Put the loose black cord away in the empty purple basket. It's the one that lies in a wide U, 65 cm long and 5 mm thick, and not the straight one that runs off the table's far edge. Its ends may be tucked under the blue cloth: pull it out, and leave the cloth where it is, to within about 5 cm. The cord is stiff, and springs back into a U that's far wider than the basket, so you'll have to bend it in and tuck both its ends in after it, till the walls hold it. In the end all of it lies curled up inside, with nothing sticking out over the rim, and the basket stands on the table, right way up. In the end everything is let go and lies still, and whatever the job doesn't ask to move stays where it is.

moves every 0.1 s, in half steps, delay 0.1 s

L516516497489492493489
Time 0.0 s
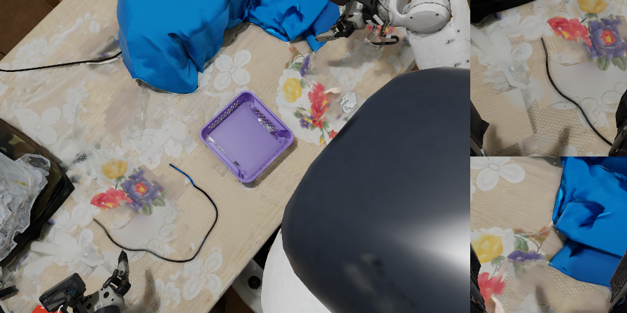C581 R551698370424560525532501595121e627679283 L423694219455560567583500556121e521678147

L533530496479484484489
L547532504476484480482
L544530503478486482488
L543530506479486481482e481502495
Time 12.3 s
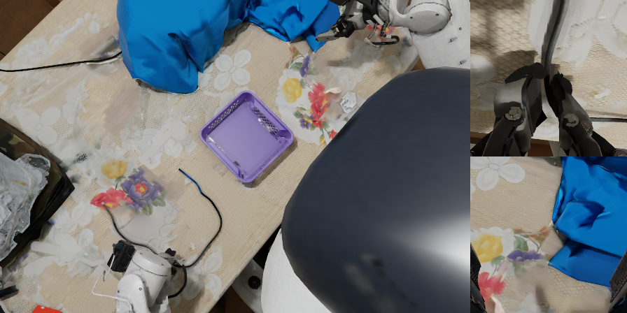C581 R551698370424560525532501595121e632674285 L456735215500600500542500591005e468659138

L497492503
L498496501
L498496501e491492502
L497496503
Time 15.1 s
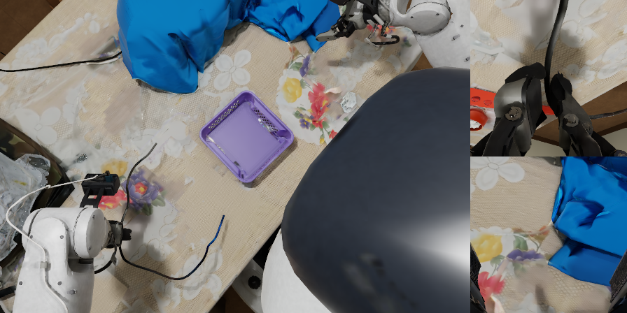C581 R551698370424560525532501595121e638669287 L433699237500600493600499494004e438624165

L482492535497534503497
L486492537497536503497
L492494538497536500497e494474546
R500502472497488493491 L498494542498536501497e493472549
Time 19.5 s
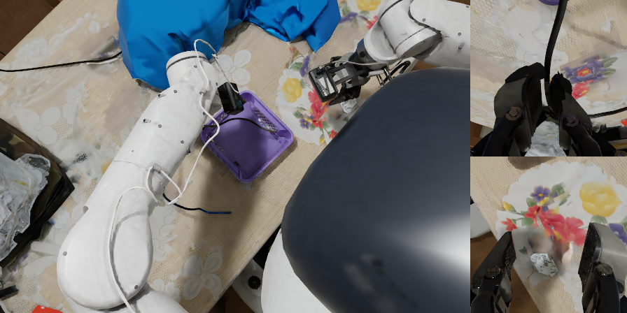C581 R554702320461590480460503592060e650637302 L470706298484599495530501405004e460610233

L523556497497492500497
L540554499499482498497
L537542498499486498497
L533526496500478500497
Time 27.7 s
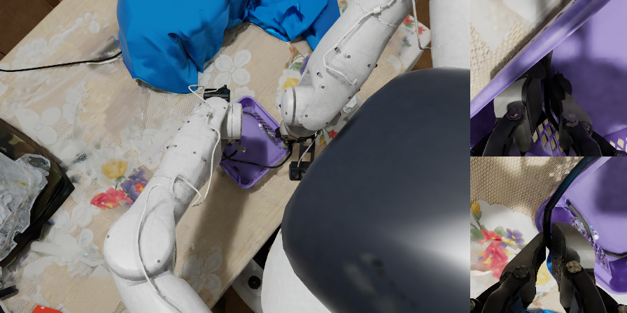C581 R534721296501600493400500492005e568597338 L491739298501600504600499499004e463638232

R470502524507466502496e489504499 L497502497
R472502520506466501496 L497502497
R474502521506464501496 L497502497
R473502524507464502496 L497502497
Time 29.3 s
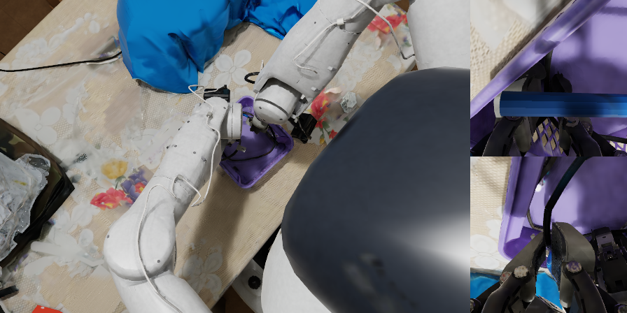C581 R514722308490599503461499408005e552591328 L491739298501600504600499499004e463638232

R496512495501466502496 L497502497
R509520482502466499496 L497502497
R516534479501474494496 L497502497
R514542486499484493496 L497502497
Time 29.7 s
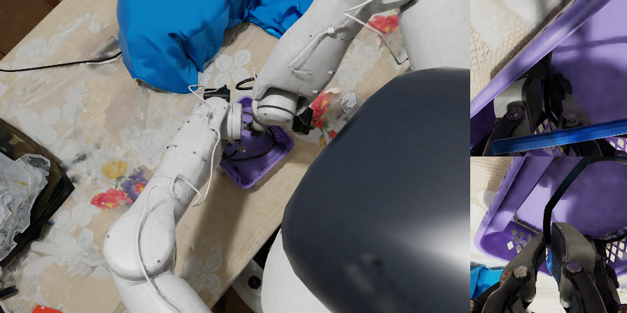C581 R513726305489599502483500401005e548591325 L491739298501600504600499499004e463638232

R509540492499490493496 L497502497
R506526498499494496496 L497502497
R504522499 L497502497
R504522502500498497496 L497502497
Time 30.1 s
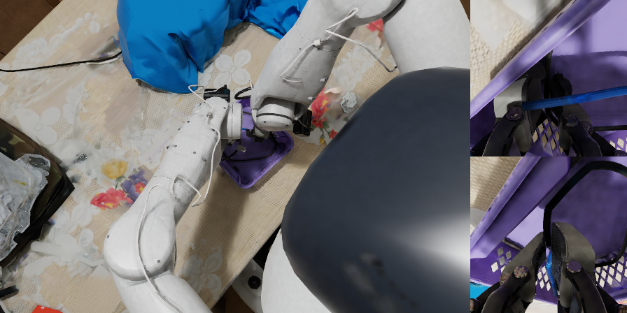C581 R514732304492600500488499401005e544596324 L491739298501600504600499499004e463638232

R504522502 L497502497
R503518500500498497496 L497502497
R503516500 L497502497
R503516500500498497496 L497502497
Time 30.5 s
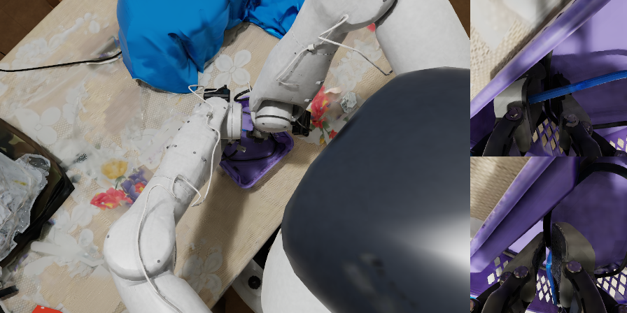C581 R514735304493600500490500401005e542599324 L491739298501600504600499499004e463638232

R504516502 L497502497
R504514502500498497496 L497502497
R503510500 L497502497
R501504502 L497502497
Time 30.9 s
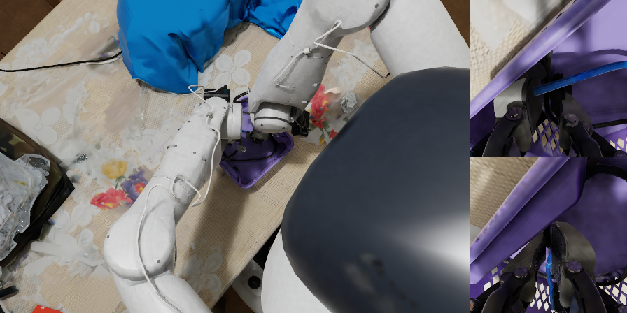C581 R514737304494600500491500400005e541600324 L491739298501600504600499499004e463638232

L497502497
L497502497
L497502497
L497502497
L497502497
L497502497
L497502497
R502504499500500500529 L497502497
R502506499500500500529 L497502497
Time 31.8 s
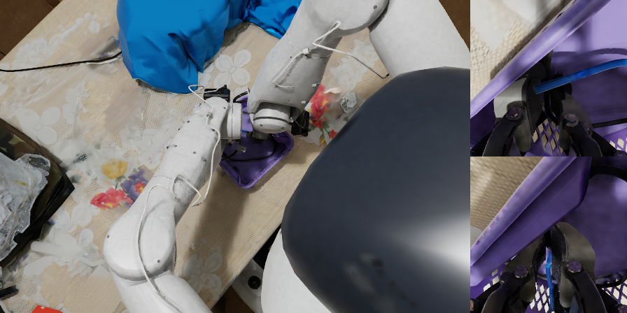C581 R515738304495600500491500400011e541600324 L491739298501600504600499499004e463638232

R501478502500500500521 L497502497
R499448506500500500505 L497504497
R502430509 L496502495500500500514
R501424507 L496500495500500500510
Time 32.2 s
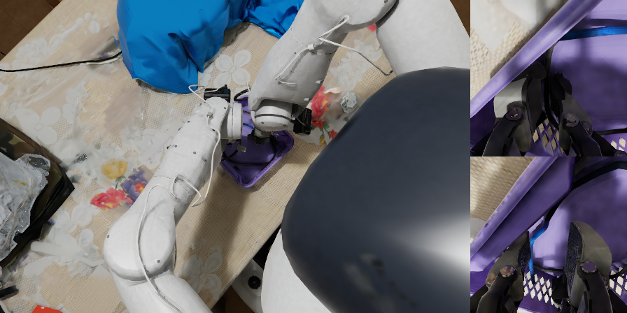C581 R516730305495600500491500400032e544594323 L491739298501600505600499499007e463638232

R501438504 L497500497498500501506
R507442512500506500517 L500498500500500500513
R517438517499510498517 L500498500500500500513
R519434523500512500510 L498498501500500500508
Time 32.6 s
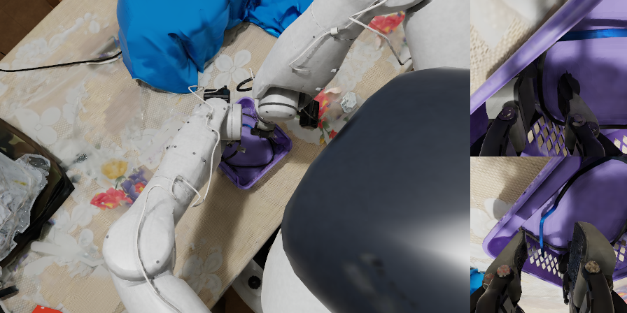C581 R518718307497600500488499401047e552582322 L491739297501600504600499499024e463637232

R528422531502516499522 L497470500
R537408540500520497521 L497444500
R538402544500520497533e606436484 L498416504
R539402545500522497523e609444479 L498402504
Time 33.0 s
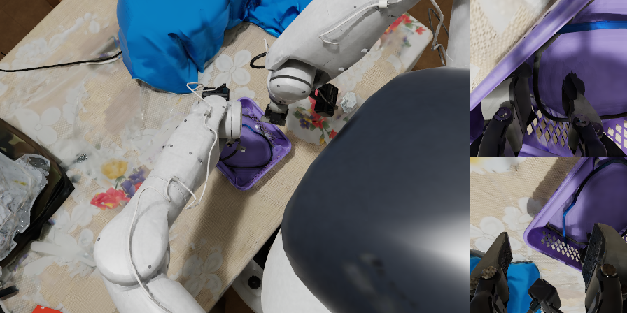C581 R527701314501600499475500403077e566571320 L491730296501600503600499499026e459632230

R519442526500514500513 L488410494506500501521e463460473
R500480510 L477424485506500501521e459470461
L478436476504500499512
L475436479507502499524
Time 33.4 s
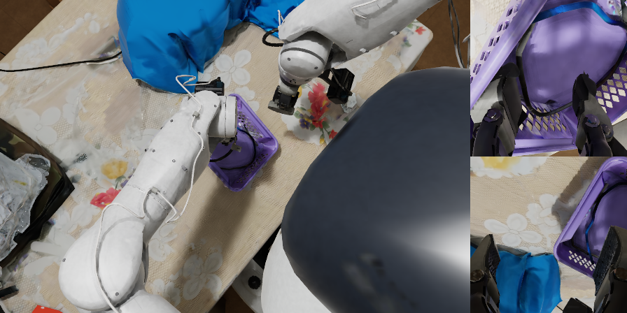C581 R529694318501600500470500405089e575566318 L487714293500600505600500500046e452624224

L471436474506502501523
L473442476504500499513
L484460487
L488468489503500500522
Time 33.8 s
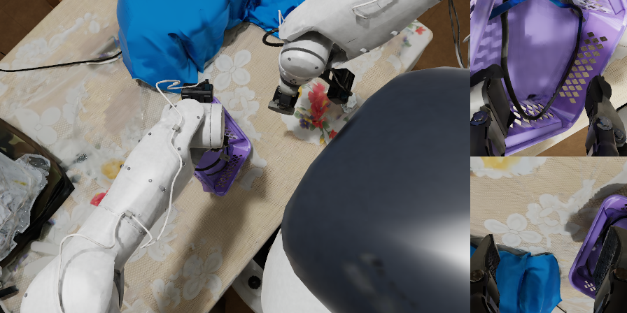C581 R529694317501600500469500405089e576566318 L481704288501600508600499500068e446618217

L490468488503502500522
L487468487503500500513
L490474490
L492480493
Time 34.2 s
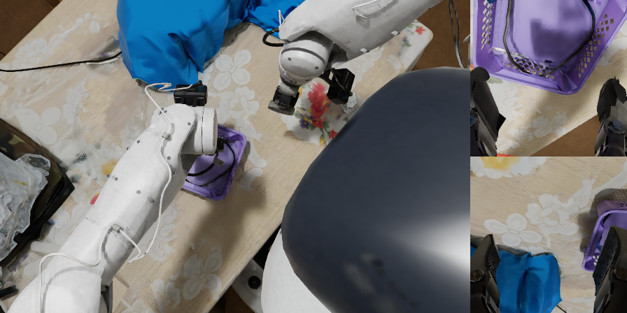C581 R529694317501600499469500405089e576566318 L479699286500600509600500500090e444615213

L493482495502502499500
L496484495e496478488
L496486495503500500500e497476493
L493488495
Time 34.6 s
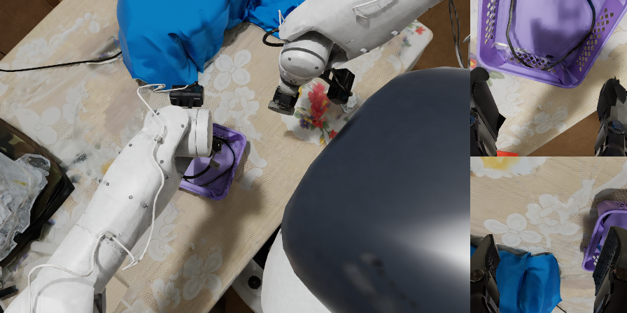C581 R529694317501600499469500405089e576566318 L478696285501599510600499499090e443612211

L493488495
L497490497
L499492498
L502496499
